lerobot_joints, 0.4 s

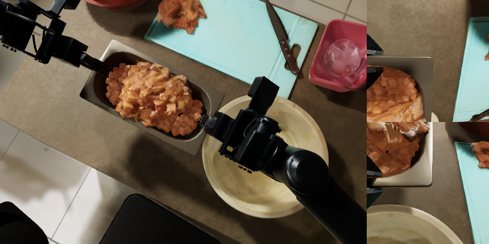R joints -65 -32 69 -108 -153 21 -70, 409 57 200, 17 49 -85, 9 -87 -48, 16. L joints 68 100 69 -87 136 74 13, 403 371 203, 21 -48 -85, -2 -87 49, 17. Camera 224 25 902, 22 12 -97, 49 -87 0
{"right_j1.pos": -65.5, "right_j2.pos": -32.1, "right_j3.pos": 69.1, "right_j4.pos": -108.1, "right_j5.pos": -153.1, "right_j6.pos": 21.4, "right_j7.pos": -69.5, "right_grip.pos": 15, "left_j1.pos": 68.0, "left_j2.pos": 99.6, "left_j3.pos": 68.6, "left_j4.pos": -87.0, "left_j5.pos": 135.8, "left_j6.pos": 74.2, "left_j7.pos": 13.2, "left_grip.pos": 16}

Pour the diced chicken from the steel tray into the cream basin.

{"right_j1.pos": -64.3, "right_j2.pos": -42.6, "right_j3.pos": 65.0, "right_j4.pos": -115.0, "right_j5.pos": -154.7, "right_j6.pos": 21.4, "right_j7.pos": -68.9, "right_grip.pos": 0, "left_j1.pos": 67.9, "left_j2.pos": 106.2, "left_j3.pos": 68.3, "left_j4.pos": -89.4, "left_j5.pos": 142.1, "left_j6.pos": 68.6, "left_j7.pos": 17.3, "left_grip.pos": 0}
